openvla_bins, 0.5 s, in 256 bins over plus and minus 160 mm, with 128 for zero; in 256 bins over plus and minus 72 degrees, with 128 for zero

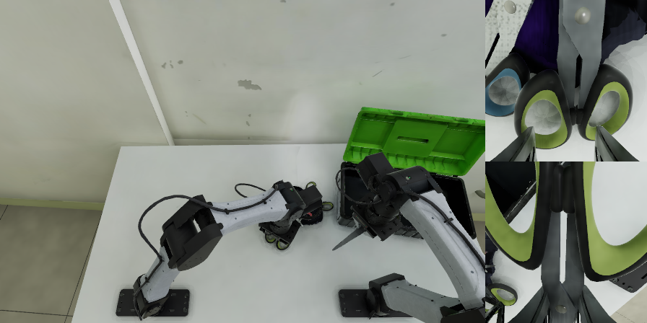R 316 172 766, 2 53 85, 56 70 -45, 20. L 101 221 892, -2 54 84, 85 45 -27, 41. Camera 918, -3 -53 -85

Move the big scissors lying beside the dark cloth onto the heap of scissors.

128 128 128 128 128 128 0 129 138 144 128 128 128 103
